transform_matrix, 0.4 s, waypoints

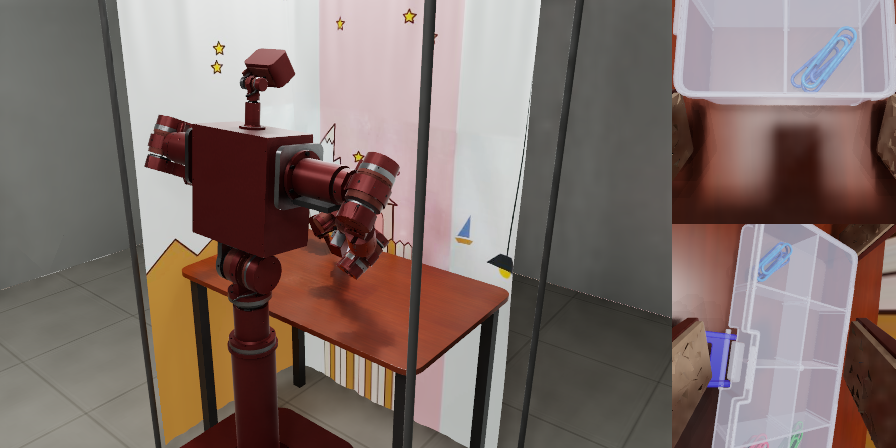R 521 91 46, 56 34 -75, 79 7 62, 47. L 561 164 21, -2 -53 -85, -100 8 -3, 64. Camera -1024 -1142 861, 72 60 -34, 64 -77 0
right matrix: -0.260 0.785 0.562 0.521 0.938 0.066 0.342 0.091 0.231 0.616 -0.753 0.046; gripper: 0.047
left matrix: -0.090 -0.996 -0.016 0.561 -0.845 0.084 -0.528 0.164 0.527 -0.034 -0.849 0.021; gripper: 0.064

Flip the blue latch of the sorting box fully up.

right matrix: -0.260 0.785 0.562 0.508 0.938 0.068 0.340 0.092 0.228 0.615 -0.754 0.040; gripper: 0.048
left matrix: -0.093 -0.996 -0.020 0.559 -0.843 0.089 -0.531 0.160 0.530 -0.032 -0.847 0.021; gripper: 0.051
